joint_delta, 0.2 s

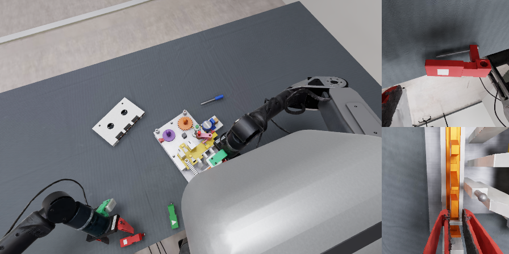R joints 18 146 -42 -25 -84 0, 263 -96 70, -4 20 -98, 97 23 0, 10. L joints -13 108 -54 -11 80 -40, 170 333 74, -54 -25 -81, -8 -94 34, 98. Camera 169 76 773, 34 -15 -93, -40 -91 0

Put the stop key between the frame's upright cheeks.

R512493508512508499499 L514504507518489494501
